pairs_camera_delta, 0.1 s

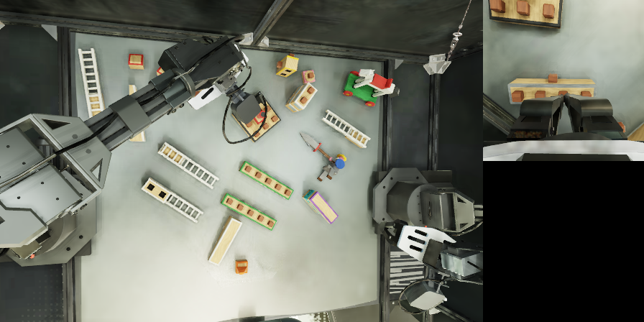R 333 152 617, -25 -2 97, 91 34 25, 34. L -80 -180 650, -22 -3 97, -69 72 -13, 0. Camera 711, 24 3 -97

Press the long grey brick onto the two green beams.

R: position x=+0 y=+0 z=+0 grip=+1 | L: position x=+2 y=+1 z=-12 rotation rx=-0.1 ry=-0.5 rz=+0.2
